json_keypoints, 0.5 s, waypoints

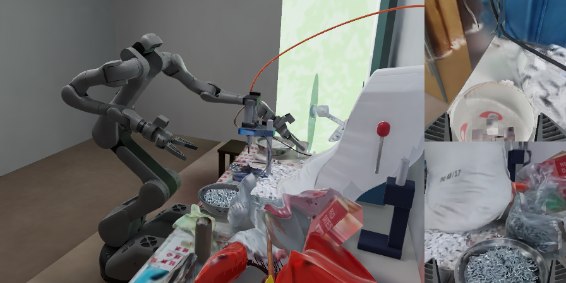R 338 -257 238, 93 0 -37, 0 -100 -1, 119. L 743 475 65, 71 23 -67, 30 -95 0, 93. Camera 989 -1727 877, -33 88 -34, 94 35 0
{"right": {"points": [226.8, -257.3, 282.7, 338.0, -187.4, 238.2, 338.1, -326.5, 237.5]}, "left": {"points": [658.4, 448.3, 145.1, 760.5, 421.3, 64.7, 726.0, 529.4, 64.7]}}

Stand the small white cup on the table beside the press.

{"left": {"points": [639.4, 435.8, 220.8, 739.6, 401.9, 141.0, 713.6, 511.5, 141.2]}}
